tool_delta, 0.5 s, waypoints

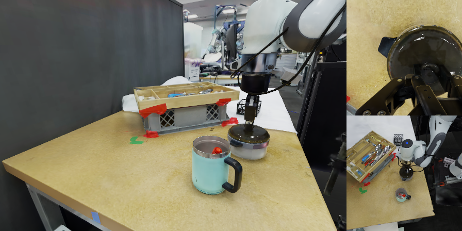R 238 220 493, 0 100 0, -48 0 -88, 31. Camera 313, -1 34 94, 100 4 0

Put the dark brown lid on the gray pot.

R500500499500500500516
